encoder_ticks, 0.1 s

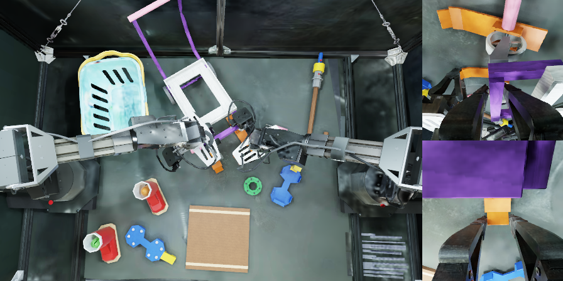R joints -17 15 25 1 48 42, 95 -117 22, 0 1 -100, 54 -84 -1, 26. L joints 15 15 14 -1 40 162, 119 7 103, 7 -36 -93, 84 52 -13, 14. Camera 3 7 866, 15 2 -99, 1 -100 -1
1856,2222,2335,2055,2592,2521,26,2222,2219,2205,2031,2499,3892,14

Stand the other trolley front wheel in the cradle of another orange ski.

1856,2214,2333,2055,2599,2521,0,2222,2219,2205,2031,2499,3892,0
